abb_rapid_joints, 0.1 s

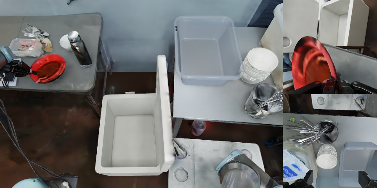R joints 44 -127 111 -95 -71 -41, 371 -463 1218, 48 -2 -87, 2 100 -1, 88. L joints 118 -41 76 -106 -134 28, 616 668 797, 11 -72 -68, -10 68 -73, 4. Camera 6 -1 1728, 46 6 -89, 3 -100 -5
T_ROB_R: MoveAbsJ [44.3,-127.3,110.8,-95.3,-70.6,-40.7], vmax, fine, tool0;
T_ROB_R: g_MoveTo 87.6;
T_ROB_L: MoveAbsJ [117.8,-40.6,76.0,-105.8,-133.6,27.6], vmax, fine, tool0;
T_ROB_L: g_MoveTo 4.3;

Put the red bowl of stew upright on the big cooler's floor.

T_ROB_L: MoveAbsJ [116.9,-42.7,79.5,-105.7,-132.7,30.7], vmax, fine, tool0;
T_ROB_L: g_MoveTo 0.0;
